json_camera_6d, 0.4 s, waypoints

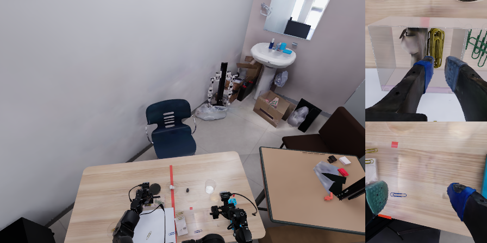R 193 483 1030, -31 25 92, 95 -1 32, 60. L -217 514 1196, 2 55 83, 99 -10 4, 11. Camera 1281, -3 -67 -74
{"right": {"position": [0.193, 0.483, 1.030], "rotation": [-0.085, -0.968, 0.237, 0.948, -0.005, 0.318], "gripper": 0.060}, "left": {"position": [-0.217, 0.514, 1.196], "rotation": [-0.111, -0.829, 0.549, 0.994, -0.103, 0.044], "gripper": 0.011}}

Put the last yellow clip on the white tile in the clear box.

{"right": {"position": [0.193, 0.483, 1.030], "rotation": [-0.085, -0.968, 0.237, 0.948, -0.005, 0.317], "gripper": 0.060}, "left": {"position": [-0.214, 0.500, 1.174], "rotation": [-0.101, -0.826, 0.555, 0.995, -0.097, 0.037], "gripper": 0.018}}
